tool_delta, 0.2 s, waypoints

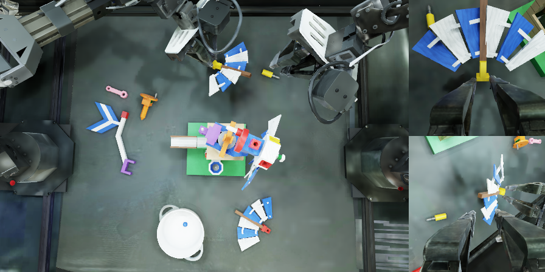R 137 467 177, -55 83 -6, -79 -50 35, 21. L 5 584 240, 50 75 -43, -50 -15 -85, 15. Camera 694, -2 100 9, 100 2 0

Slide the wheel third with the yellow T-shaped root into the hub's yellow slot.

R502516484492500510501 L505509502499509490485
